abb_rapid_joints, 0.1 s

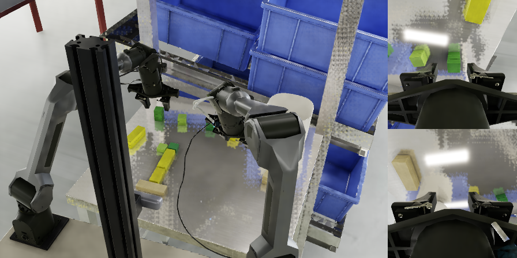R joints 36 98 -75 -29 54 63, 366 -124 106, 41 -9 -91, 20 98 -1, 53. L joints -15 125 -111 3 65 -21, 492 180 69, 26 0 -97, -9 100 -3, 54. Camera -555 -334 887, 74 27 -62, 34 -94 -1
T_ROB_R: MoveAbsJ [35.9,98.0,-74.5,-28.7,53.8,63.2], vmax, fine, tool0;
T_ROB_R: g_MoveTo 52.8;
T_ROB_L: MoveAbsJ [-14.7,125.5,-111.2,3.0,64.8,-21.4], vmax, fine, tool0;
T_ROB_L: g_MoveTo 53.9;

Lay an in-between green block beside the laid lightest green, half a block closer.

T_ROB_R: g_MoveTo 54.1;
T_ROB_L: MoveAbsJ [-15.5,125.5,-113.5,7.6,63.5,-26.8], vmax, fine, tool0;
T_ROB_L: g_MoveTo 53.5;
